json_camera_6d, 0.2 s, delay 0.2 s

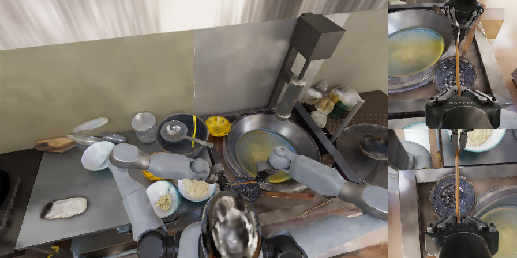R 355 298 1145, -13 56 82, -13 -83 54, 7. L 213 318 1139, 64 42 64, 14 76 -63, 7. Camera 1267, -1 -63 -77
{"right": {"position": [0.355, 0.298, 1.145], "rotation": [-0.983, 0.041, -0.180, -0.134, -0.829, 0.544], "gripper": 0.007}, "left": {"position": [0.213, 0.318, 1.139], "rotation": [0.754, -0.495, -0.433, 0.138, 0.763, -0.632], "gripper": 0.007}}

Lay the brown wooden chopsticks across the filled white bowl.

{"right": {"position": [0.355, 0.298, 1.145], "rotation": [-0.983, 0.042, -0.180, -0.134, -0.829, 0.543], "gripper": 0.026}, "left": {"position": [0.213, 0.317, 1.139], "rotation": [0.754, -0.493, -0.434, 0.136, 0.764, -0.631], "gripper": 0.000}}
